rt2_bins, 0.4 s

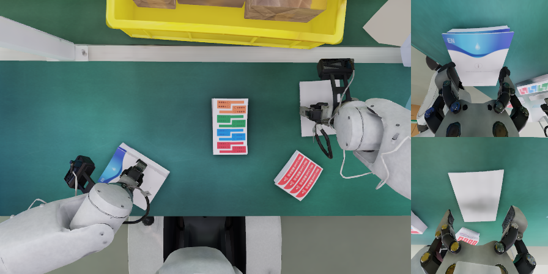R 406 -294 29, 10 -1 -99, 3 -100 1, 113. L 235 177 50, 1 -1 -100, 84 -54 2, 90. Camera 452 1 876, -13 0 -99, 0 -100 0

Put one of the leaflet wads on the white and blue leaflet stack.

0 129 128 123 130 130 135 13 128 128 122 131 131 129 113
